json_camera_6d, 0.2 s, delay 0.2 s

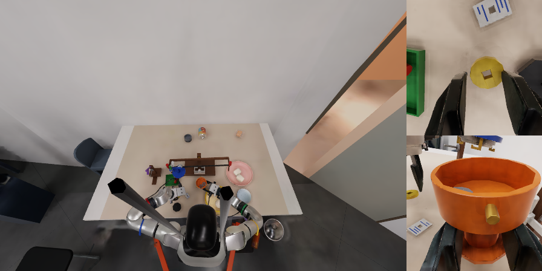R -8 311 986, -88 -31 35, 43 -84 34, 32. L -169 396 1004, 24 41 88, 24 85 -47, 31. Camera 1077, 0 -63 -78
{"right": {"position": [-0.008, 0.311, 0.986], "rotation": [-0.194, -0.450, -0.872, 0.426, -0.839, 0.338], "gripper": 0.032}, "left": {"position": [-0.169, 0.396, 1.004], "rotation": [0.941, -0.320, -0.108, 0.236, 0.853, -0.466], "gripper": 0.031}}

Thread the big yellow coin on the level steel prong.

{"right": {"position": [-0.008, 0.311, 0.986], "rotation": [-0.195, -0.450, -0.871, 0.427, -0.839, 0.338], "gripper": 0.000}, "left": {"position": [-0.198, 0.371, 1.002], "rotation": [0.819, -0.520, -0.241, 0.447, 0.843, -0.300], "gripper": 0.000}}
